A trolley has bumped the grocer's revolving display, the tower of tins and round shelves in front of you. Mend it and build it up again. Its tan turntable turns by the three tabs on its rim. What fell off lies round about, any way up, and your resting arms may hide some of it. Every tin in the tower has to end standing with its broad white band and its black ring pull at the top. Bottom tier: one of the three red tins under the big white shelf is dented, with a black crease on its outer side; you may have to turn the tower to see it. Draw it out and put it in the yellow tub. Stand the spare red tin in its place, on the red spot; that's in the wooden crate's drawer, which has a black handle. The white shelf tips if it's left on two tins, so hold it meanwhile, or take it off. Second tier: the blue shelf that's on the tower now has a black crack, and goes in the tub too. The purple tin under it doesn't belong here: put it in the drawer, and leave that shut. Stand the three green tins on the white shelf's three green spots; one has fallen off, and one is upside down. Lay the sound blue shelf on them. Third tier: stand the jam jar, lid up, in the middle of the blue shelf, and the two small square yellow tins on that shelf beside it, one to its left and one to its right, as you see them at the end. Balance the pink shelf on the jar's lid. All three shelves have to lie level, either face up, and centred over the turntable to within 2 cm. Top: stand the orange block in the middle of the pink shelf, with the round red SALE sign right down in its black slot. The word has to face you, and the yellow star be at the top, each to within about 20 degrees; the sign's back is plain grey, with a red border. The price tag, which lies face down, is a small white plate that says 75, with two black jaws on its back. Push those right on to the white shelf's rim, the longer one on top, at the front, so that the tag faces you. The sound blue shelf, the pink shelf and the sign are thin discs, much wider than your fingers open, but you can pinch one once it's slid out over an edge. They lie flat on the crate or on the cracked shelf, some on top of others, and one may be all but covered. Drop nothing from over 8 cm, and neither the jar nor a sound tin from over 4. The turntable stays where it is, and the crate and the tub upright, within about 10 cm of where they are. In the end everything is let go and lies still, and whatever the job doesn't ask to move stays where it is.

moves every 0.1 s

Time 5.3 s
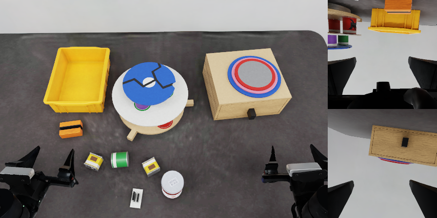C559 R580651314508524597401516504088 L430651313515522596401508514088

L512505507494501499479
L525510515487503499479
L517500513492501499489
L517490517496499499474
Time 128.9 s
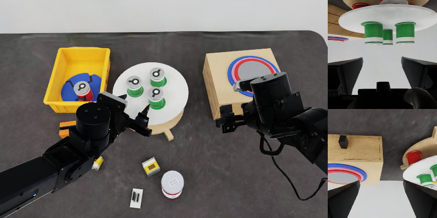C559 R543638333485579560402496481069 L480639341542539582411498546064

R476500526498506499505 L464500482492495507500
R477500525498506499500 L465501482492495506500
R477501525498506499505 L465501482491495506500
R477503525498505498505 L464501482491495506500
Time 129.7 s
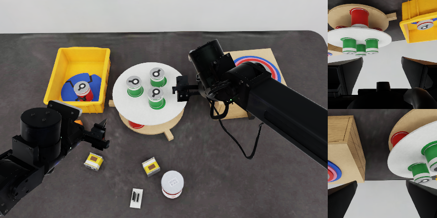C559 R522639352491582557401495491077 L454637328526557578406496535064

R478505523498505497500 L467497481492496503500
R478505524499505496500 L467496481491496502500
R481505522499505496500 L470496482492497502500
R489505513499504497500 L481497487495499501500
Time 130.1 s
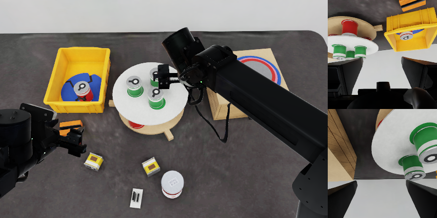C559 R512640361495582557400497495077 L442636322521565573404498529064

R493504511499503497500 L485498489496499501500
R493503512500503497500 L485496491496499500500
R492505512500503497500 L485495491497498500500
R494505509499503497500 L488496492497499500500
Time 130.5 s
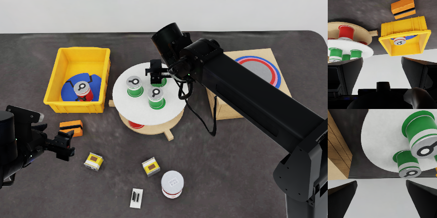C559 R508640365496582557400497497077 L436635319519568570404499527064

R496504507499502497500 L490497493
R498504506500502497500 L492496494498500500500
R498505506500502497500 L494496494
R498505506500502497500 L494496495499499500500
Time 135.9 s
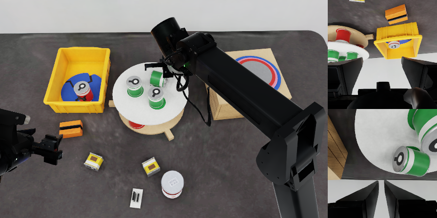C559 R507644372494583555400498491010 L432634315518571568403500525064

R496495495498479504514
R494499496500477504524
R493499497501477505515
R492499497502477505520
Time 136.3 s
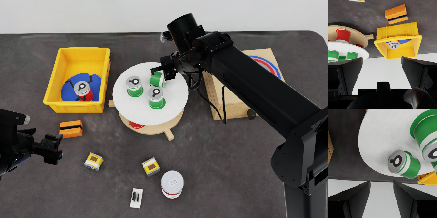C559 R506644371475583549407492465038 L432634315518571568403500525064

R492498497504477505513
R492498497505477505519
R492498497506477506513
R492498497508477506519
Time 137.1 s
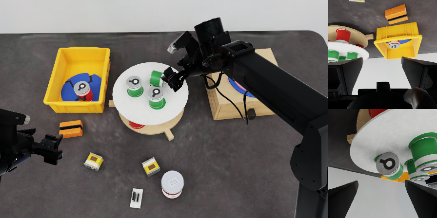C559 R504644369440570539438490422074 L432634315518571568403500525064

R493497496512479507500
R493496496513480507500
R493495496514481507500
R494495497509487505500
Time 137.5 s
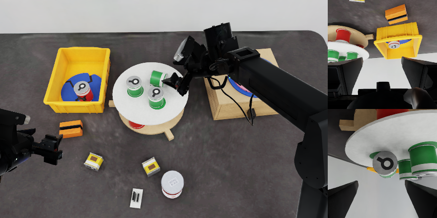C559 R502644368427560533457498410074 L432634315518571568403500525064

R496496498505493503500
R497498498502497501500
R497499498
R498500498
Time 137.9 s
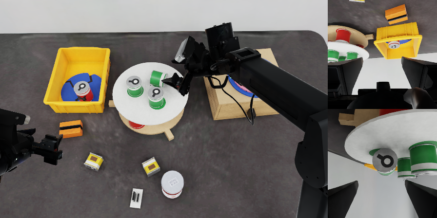C559 R502643368426558533460500408074 L432634315518571568403500525064

R498500498
R498499498
R498500498
hold
hold
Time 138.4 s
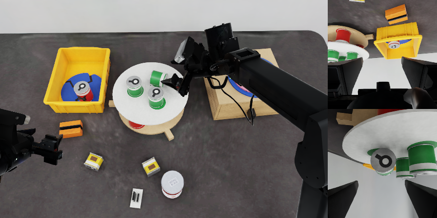C559 R501643368425558532461500408074 L432634315518571568403500525064

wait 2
R497504501
R495510502
R493515503
R493518503
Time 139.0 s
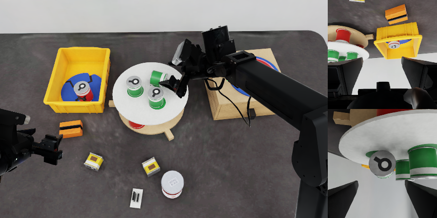C559 R499646368424557532462501408074 L432634315518571568403500525064

R496512503
R497510503
R498511504
R497513503
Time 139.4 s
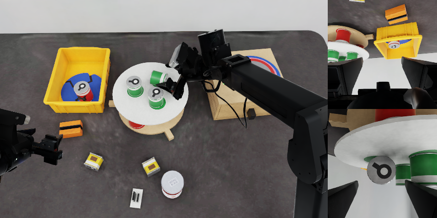C559 R497649369424557532462501408074 L432634315518571568403500525064

R499510502
R499509502
R498510502
R497512503
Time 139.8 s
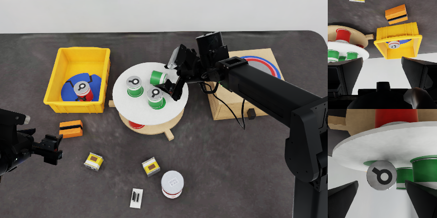C559 R497650369424557532462501408074 L432634315518571568403500525064

R497512502
R499509502498501500460
R500506501498501500460
R501505501499501500460
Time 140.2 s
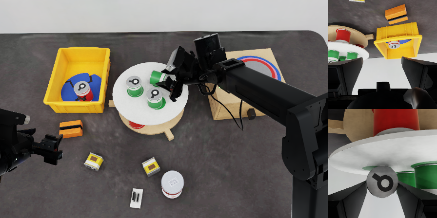C559 R496653369424557532462500408043 L432634315518571568403500525064

R501504501499501499460
R501504501499501499460
R501504501499501499460
R501504501
R501504501
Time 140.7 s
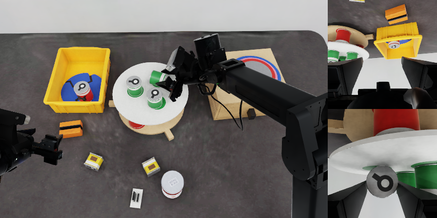C559 R496653369424557532462500408043 L432634315518571568403500525064

R501503501
R501503501
R501503500
R501503500
R501502500
R501502500
R501503500
R501502500
R501502500
R501502500
R501502500
R501502500
hold
R501488500501500499490
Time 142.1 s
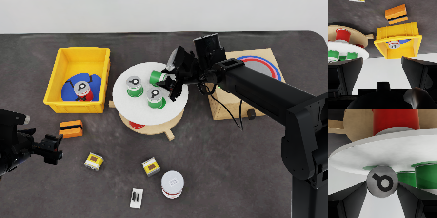C559 R496653369424557532461500408043 L432634315518571568403500525064

R501475500502499498490
R500473500508495494490
R497472500515491492490
R494473500519488492490
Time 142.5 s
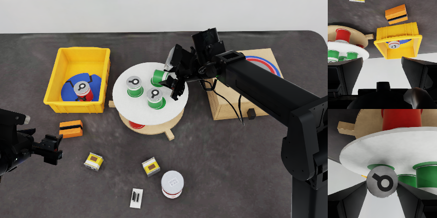C559 R498652370431565532464508407043 L432634315518571568403500525064

R493474501520487492490
R492476501519486492490
R493477502519486492490
R492478502519486492490
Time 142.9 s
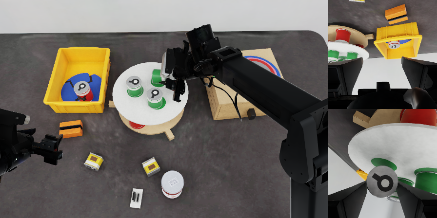C559 R498650369437569535481530407043 L432634315518571568403500525064

R493480502518486492490
R492480502518485492490
R492481502517485491490
R492482502517485491490
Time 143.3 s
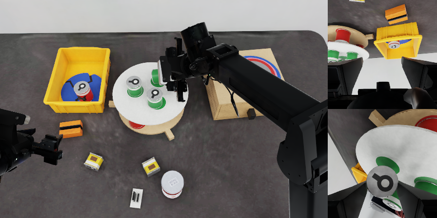C559 R498649370444574538505549413043 L432634315518571568403500525064

R492482501516485491490
R492482502516485491490
R492483502515485491490
R492483502515484491490
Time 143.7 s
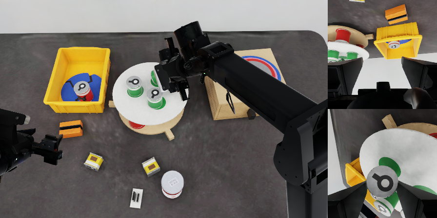C559 R498649370451577541528558424043 L432634315518571568403500525064

R492483502514484490490
R491483502514484490490
R491484502514484491490
R492484501513484491490
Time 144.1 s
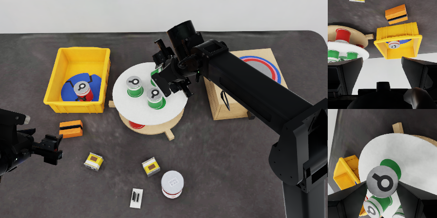C559 R498649370458580543552560439043 L432634315518571568403500525064

R492484502513484490490
R492484502513484490490
R491484502512484490490
R492484502511484490490
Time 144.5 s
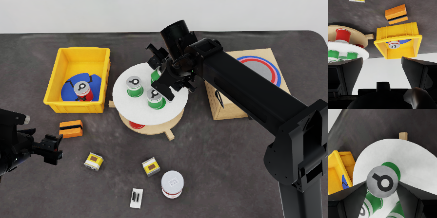C559 R498648370465582546572555457043 L432634315518571568403500525064

R492484502511484490490
R492486501511484490490
R492486501511484489490
R491486502510483489490
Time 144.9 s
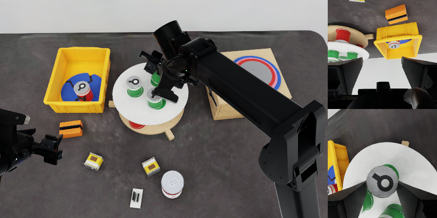C559 R497648371472583548587543477043 L432634315518571568403500525064

R491485502509483489490
R492486502509483489490
R493486501509484489490
R493487501509484489490
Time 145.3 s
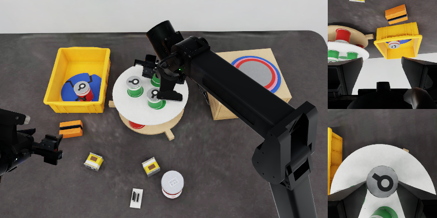C559 R497647371479584550597526498043 L432634315518571568403500525064

R493486502508484489490
R492487502508484488490
R493488502508484488490
R493492501506487492490
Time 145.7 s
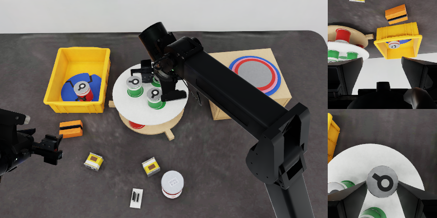C559 R497647371486584553598506517043 L432634315518571568403500525064

R493494502504490495490
R493495502504492497490
R493495501504493499490
R493491502503495502490
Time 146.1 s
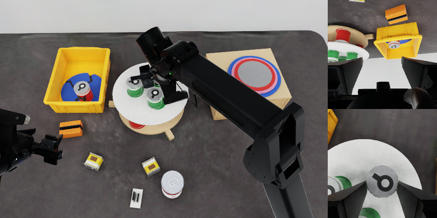C559 R497650371489584553597498524043 L432634315518571568403500525064

R493487502503497504490
R493485503503498505490
R493485503503499505490
R494486502503499505490
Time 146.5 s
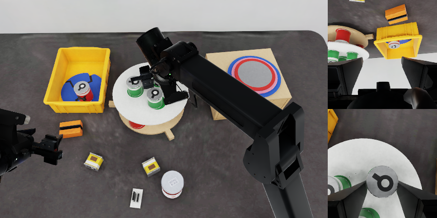C559 R497651371489584553597497526043 L432634315518571568403500525064

R494485502503499505490
R494488501502499504490
R496494500
R497497500
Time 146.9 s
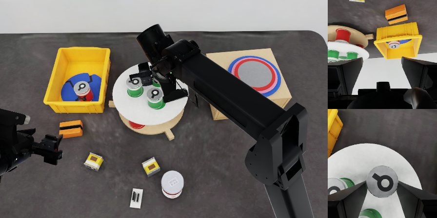C559 R496648372486583555597500526043 L432634315518571568403500525064

R498498500
R499498500
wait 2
R500501500
R500504500
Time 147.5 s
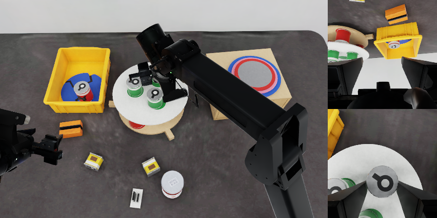C559 R495647372485582555596500526043 L432634315518571568403500525064

R500506500
R500508500
R501508500
R501507500501500501490
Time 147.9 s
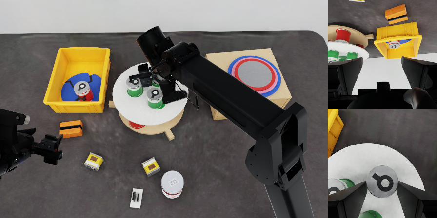C559 R495650372485582555596501526043 L432634315518571568403500525064

R501508500
R501506501
R501504501
R502502501
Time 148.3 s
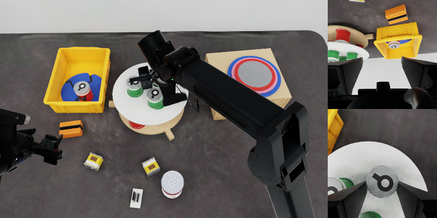C559 R495651372484582556596501526043 L432634315518571568403500525064

R502502501500500500522
R502502501500500500522
R502502500500500499519
R502504499
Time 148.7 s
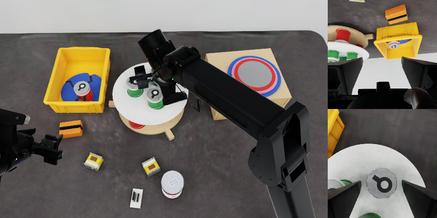C559 R495650372483581556596502526064 L432634315518571568403500525064

R502505499
R502504499
R502503499
R501503499
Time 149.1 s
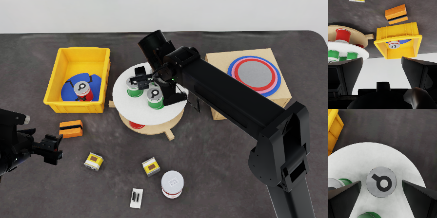C559 R495651372484581556596501526064 L432634315518571568403500525064

R501502500
hold
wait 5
R501485496
R503471491
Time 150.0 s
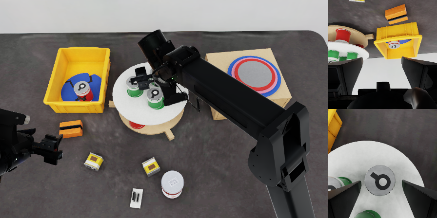C559 R496650371485582555596500526064 L432634315518571568403500525064

R502459491500500501473
R502454492500501502473
R508469497498507505469
R513486501496513508482
